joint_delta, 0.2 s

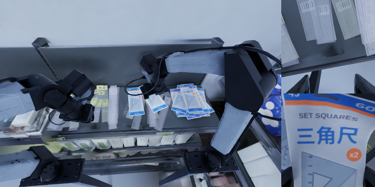R joints 35 105 75 -49 3 15, 313 -103 74, 18 6 -98, 33 -94 1, 80. L joints -37 64 45 -59 -6 -26, 175 201 111, 23 -4 -97, -18 -98 0, 55. Camera -89 -1 573, 64 -6 -77, -6 -100 3

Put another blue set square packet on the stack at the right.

R498492503498501506493 L500500500500500500501
